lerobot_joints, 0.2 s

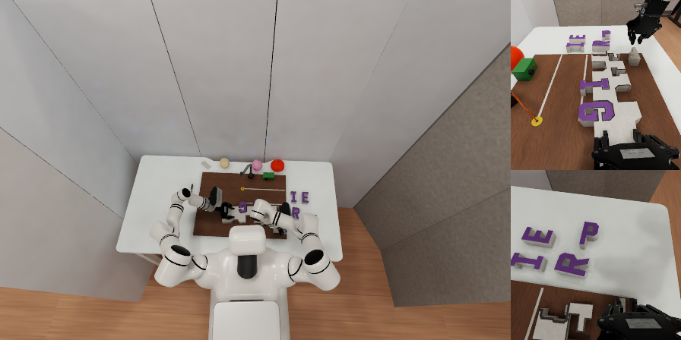R joints 54 121 -132 -77 30 113 150, 260 -177 71, 4 -42 -91, -99 -13 2, 19. L joints -33 -104 97 43 -83 -72 99, 346 106 57, 3 -66 -75, -100 -4 -1, 44. Camera -140 -18 1452, 48 0 -88, 3 -100 1
{"right_j1.pos": 54.3, "right_j2.pos": 120.7, "right_j3.pos": -132.3, "right_j4.pos": -76.6, "right_j5.pos": 30.2, "right_j6.pos": 112.9, "right_j7.pos": 150.2, "right_grip.pos": 30, "left_j1.pos": -33.4, "left_j2.pos": -103.9, "left_j3.pos": 96.9, "left_j4.pos": 43.2, "left_j5.pos": -83.0, "left_j6.pos": -72.2, "left_j7.pos": 99.1, "left_grip.pos": 72}

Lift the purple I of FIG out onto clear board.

{"right_j1.pos": 57.8, "right_j2.pos": 118.3, "right_j3.pos": -135.9, "right_j4.pos": -79.4, "right_j5.pos": 33.6, "right_j6.pos": 111.2, "right_j7.pos": 146.2, "right_grip.pos": 30, "left_j1.pos": -33.2, "left_j2.pos": -104.0, "left_j3.pos": 97.6, "left_j4.pos": 43.0, "left_j5.pos": -81.9, "left_j6.pos": -71.5, "left_j7.pos": 98.8, "left_grip.pos": 71}
